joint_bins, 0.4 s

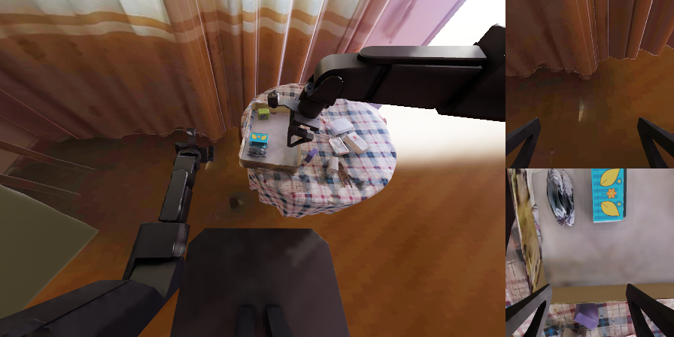R joints -84 37 96 -102 -82 12 70, 523 -92 97, 3 20 -98, 98 -20 -1, 75. L joints 7 -8 -1 87 1 1 -34, 616 265 -82, 86 8 -51, 1 -99 -14, 99. Torso joints 240. Base. Camera 219 28 418, 50 0 -87, 0 -100 0

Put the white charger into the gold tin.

128 156 129 111 132 135 125 196 128 128 128 128 128 128 128 253 128 128 128 128
